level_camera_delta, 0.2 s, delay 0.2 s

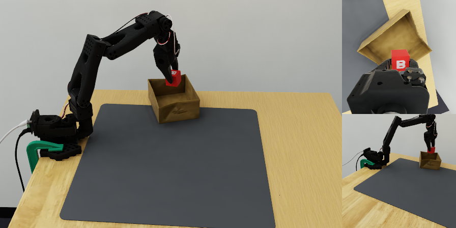R 4 505 922, 18 98 12, 35 -18 92, 29. Camera 602, 0 56 83, 100 0 0

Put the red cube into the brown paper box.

R501539501493500511471
